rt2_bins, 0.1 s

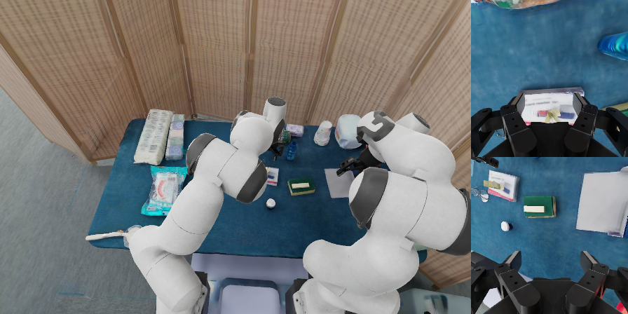R 415 -356 211, -7 40 -91, 15 -90 -41, 84. L 576 -51 83, -7 3 -100, -17 -98 -2, 68. Camera -187 40 1156, 57 4 -82, 7 -100 0

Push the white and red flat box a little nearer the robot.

0 128 128 128 128 128 128 3 128 128 126 128 128 129 51
